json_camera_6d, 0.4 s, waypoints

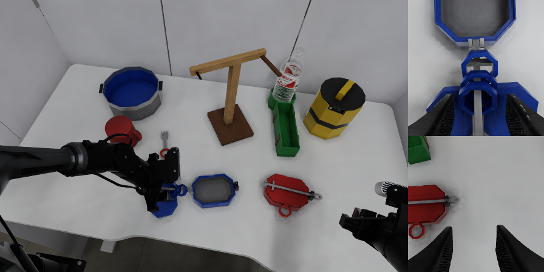R 320 158 504, 19 -8 98, 95 27 -17, 36. L -94 142 686, 38 47 80, 9 84 -53, 44. Camera 716, 0 -53 -85
{"right": {"position": [0.320, 0.158, 0.504], "rotation": [0.254, -0.959, -0.127, 0.947, 0.273, -0.167], "gripper": 0.036}, "left": {"position": [-0.094, 0.142, 0.686], "rotation": [0.921, -0.272, -0.279, 0.087, 0.842, -0.533], "gripper": 0.044}}

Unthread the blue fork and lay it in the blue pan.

{"right": {"position": [0.320, 0.158, 0.504], "rotation": [0.254, -0.959, -0.126, 0.947, 0.273, -0.167], "gripper": 0.036}, "left": {"position": [-0.093, 0.141, 0.686], "rotation": [0.919, -0.273, -0.286, 0.086, 0.844, -0.529], "gripper": 0.028}}
